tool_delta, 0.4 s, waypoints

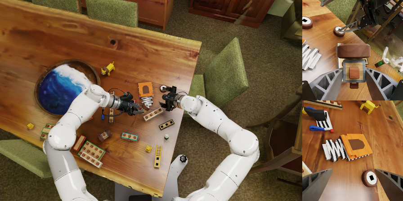R 55 1176 554, -54 68 50, 28 -42 86, 69. L -68 1154 454, 80 60 -1, 32 -44 -84, 31. Camera 1285, -1 91 41, 100 1 0

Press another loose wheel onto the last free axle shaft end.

R463538544476483579501 L500500500499501501487
